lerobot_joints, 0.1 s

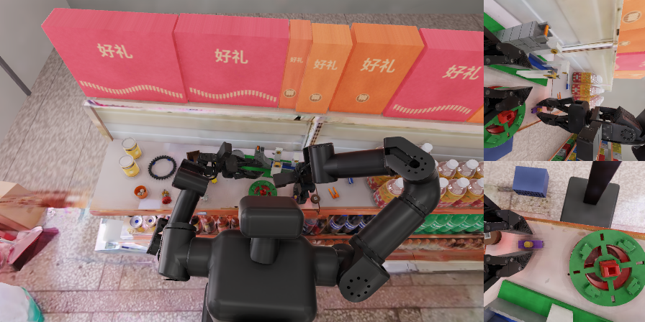R joints -139 -36 138 -133 -65 46 34, 335 -161 17, -1 0 -100, 97 24 -1, 31. L joints -14 20 -9 -128 3 48 -72, 416 5 89, 16 -92 -34, -98 -17 0, 32. Camera -167 46 1088, 53 3 -85, 8 -100 1
{"right_j1.pos": -139.2, "right_j2.pos": -36.2, "right_j3.pos": 137.9, "right_j4.pos": -133.2, "right_j5.pos": -64.7, "right_j6.pos": 45.7, "right_j7.pos": 33.5, "right_grip.pos": 30, "left_j1.pos": -13.7, "left_j2.pos": 20.2, "left_j3.pos": -9.2, "left_j4.pos": -127.6, "left_j5.pos": 3.5, "left_j6.pos": 48.5, "left_j7.pos": -71.8, "left_grip.pos": 31}

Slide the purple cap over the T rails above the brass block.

{"right_j1.pos": -138.6, "right_j2.pos": -36.0, "right_j3.pos": 137.8, "right_j4.pos": -132.8, "right_j5.pos": -64.9, "right_j6.pos": 45.9, "right_j7.pos": 32.9, "right_grip.pos": 28, "left_j1.pos": -13.7, "left_j2.pos": 20.2, "left_j3.pos": -9.2, "left_j4.pos": -127.6, "left_j5.pos": 3.5, "left_j6.pos": 48.5, "left_j7.pos": -71.8, "left_grip.pos": 30}
